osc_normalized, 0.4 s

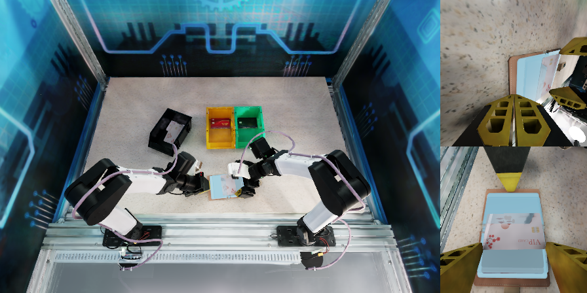R 198 -63 26, -8 66 -75, 99 12 0, 84. L 180 46 13, 9 -66 -74, 8 -74 67, 0. Camera -172 2 942, 50 0 -87, 0 -100 1

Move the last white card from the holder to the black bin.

[0.008, -0.041, 0.033, 0.002, 0.002, 0.004, -0.69, 0.001, -0.004, 0.004, -0.008, -0.002, 0.000, 1.00]
